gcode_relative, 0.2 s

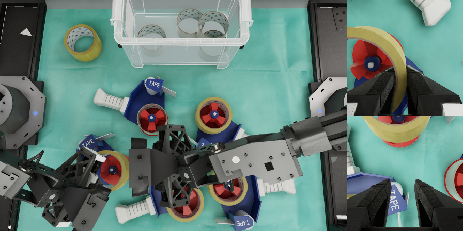R -142 53 146, -3 59 -81, 100 6 0, 21. L -195 179 111, -17 -34 -93, -89 45 0, 6. Camera -133 3 687, 19 1 -98, 1 -100 -1

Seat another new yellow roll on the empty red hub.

T1 G91 G1 X0.4 Y0.2 Z-0.5 A0.0 B0.1 C-0.2 S21.3
T2 G91 G1 X1.4 Y3.5 Z-19.2 A2.4 B0.0 C-0.1 S0.0
